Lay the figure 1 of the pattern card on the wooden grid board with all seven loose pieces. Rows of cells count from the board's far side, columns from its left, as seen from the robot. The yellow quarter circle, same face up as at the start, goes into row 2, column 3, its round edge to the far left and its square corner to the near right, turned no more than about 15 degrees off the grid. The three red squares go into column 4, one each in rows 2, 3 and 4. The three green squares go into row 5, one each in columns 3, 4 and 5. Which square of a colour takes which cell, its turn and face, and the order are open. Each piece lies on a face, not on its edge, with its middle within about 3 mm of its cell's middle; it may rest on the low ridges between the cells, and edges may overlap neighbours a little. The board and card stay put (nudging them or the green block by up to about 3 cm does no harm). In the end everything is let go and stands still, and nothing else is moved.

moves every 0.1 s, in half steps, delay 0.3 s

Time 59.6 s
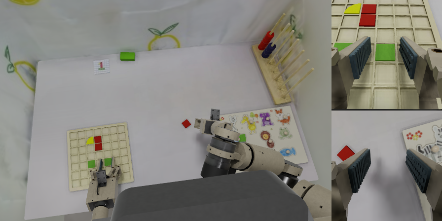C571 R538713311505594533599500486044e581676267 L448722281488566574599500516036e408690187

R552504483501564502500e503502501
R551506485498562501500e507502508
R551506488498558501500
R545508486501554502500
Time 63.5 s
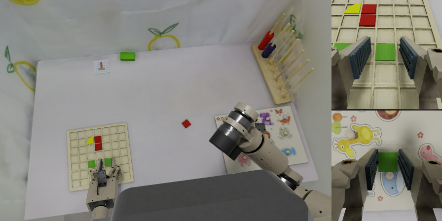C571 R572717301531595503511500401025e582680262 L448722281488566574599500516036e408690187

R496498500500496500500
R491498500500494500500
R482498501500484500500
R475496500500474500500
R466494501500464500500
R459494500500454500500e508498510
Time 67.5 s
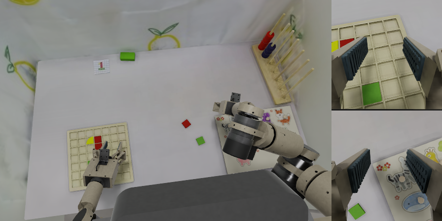C571 R554710323508594533597500478044e593674278 L454715295505572569600500493044e413692201

R511500512500510500500 L590496551491540505500
L599500543489540506500
L608500534489538506500
Re493504492 L611502528490536508500
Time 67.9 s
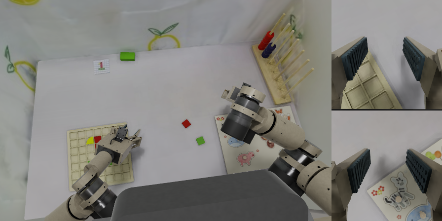C571 R562710332516594531589500454044e594673281 L470715307523578558593500463044e418691223

Re493504492 L610504517493534508500e537440583
L607504512495532507500e535434576
L592506509495526507500
L580504504497522506500
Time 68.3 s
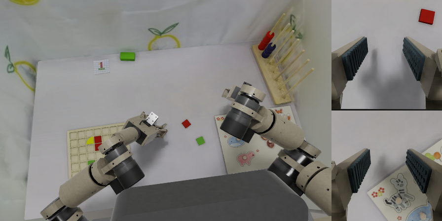C571 R563710332516594530588500453044e594673281 L497716315535585540576499435044e428680244

L557502500497516504500
L534502499499508503500e508462530
L516502500e498478522
hold
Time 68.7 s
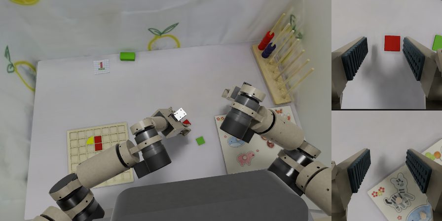C571 R563710332516594530588500453044e594673281 L516718316538588529562499421044e437668255

hold
hold
L500512500
L500526500
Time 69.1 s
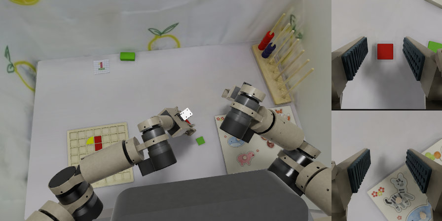C571 R563710332516594530588500453044e593673281 L520718316538588528560500420044e438664258

L499528498
L499522498e485492515
L500514500e482486521
L496506505
hold
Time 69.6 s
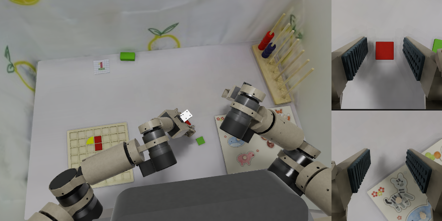C571 R563710332516594530588500453044e593673281 L520723315538588528560500420044e438665258

hold
L500500500500500500475e492490514
L500500500500500500475e492490514
L497500504500500500484
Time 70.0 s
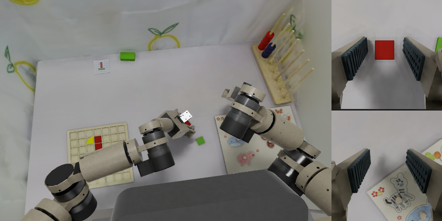C571 R563710332516594530588500453044e593673281 L520724316538588528560500420044e436663260

hold
hold
hold
L500488500500500500506
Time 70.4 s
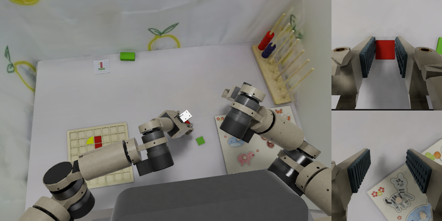C571 R563710332516594530588500453044e593673281 L520724316538588528560500420024e435662261

L500476500
L500470500
L502466499e490474524
L503480501e491478521
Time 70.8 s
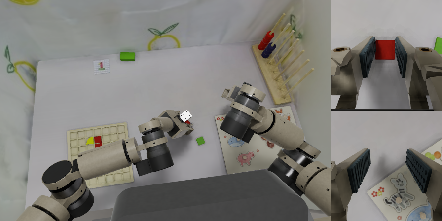C571 R563710332516594530588500453044e593673281 L520722316538588528560500420024e434661262

L497496504
hold
hold
hold
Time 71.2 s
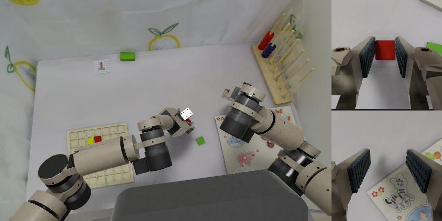C571 R563710332516594530588500453044e593673281 L520717316538588528560500420024e433658265

L499502498e501502497
L492504490500498500500e498512492
L483508482501494502500e491526484
L475510475501490502500e490538474
L466510471500488500500e485550465
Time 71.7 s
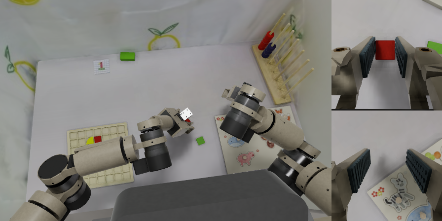C571 R563710332516594530588500453044e593673281 L519718315538588528560500420024e433659265

L452506472502482499500e481556453
L438502475501474497500e481560444
L424500478501468497500e479560434
L406496479503462496500e477560426
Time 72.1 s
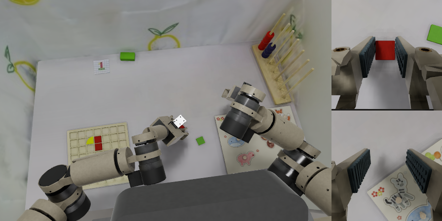C571 R563710332516594530588500453044e593673281 L514719311535588532565502424024e430666260

L389496477502454495500e476556420
L371498473500448496500e479550416
L360500466498446496500e479542413
L357502456496446497500e481534417
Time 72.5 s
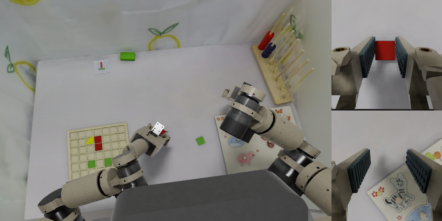C571 R563710332516594530588500453044e593673281 L493718306525587543584502446024e425681244

L360504449495446498500e484524422
L372506445495452498500e486518430
L393504447496460500500e488512441
L419504458496468500500e493506458
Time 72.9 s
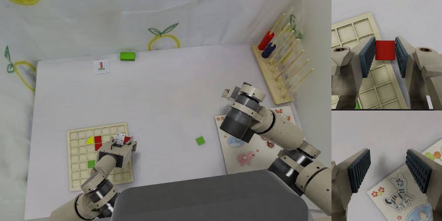C571 R563710332516594530588500453044e593673281 L462717298507587549599500486024e421689226

L454504475497482499500e495504475
L483502489e497502490
L495500496
hold
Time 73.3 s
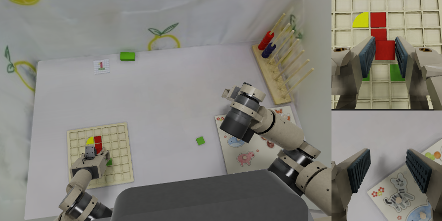C571 R563710332516594530588500453044e593673281 L442718289494588547599500512024e419692215

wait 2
L498510501
L499518503
L498518501
L497516499
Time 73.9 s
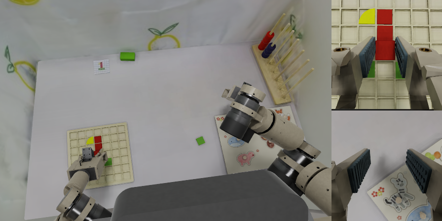C571 R563710332516594530588500453044e593673281 L440718288493588547599500515024e418692213

L497512499
L499508498
L499504498
L497502499
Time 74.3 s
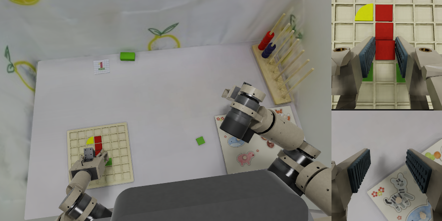C571 R563710332516594530588500453044e593673281 L440721288493588547599500515024e416692212

L500502500500498500514e512500493
L500500500500498500512e512498493
L499500498498500501508
hold
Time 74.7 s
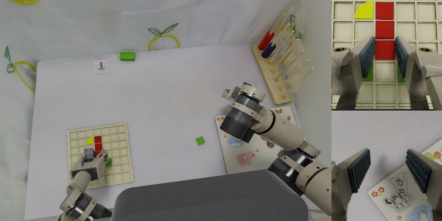C571 R563710332516594530588500453044e593673281 L439722288493588547599500515026e416692211

hold
hold
L500492500
L500484500
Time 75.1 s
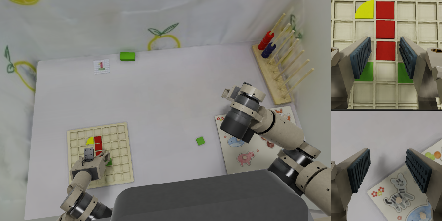C571 R563710332516594530588500453044e593673281 L439722288493588546599500516035e417692211

L508478507502504499510
L517472511502508499510
L533476518500514500507
L549480526500520500500
L561486532503526501500
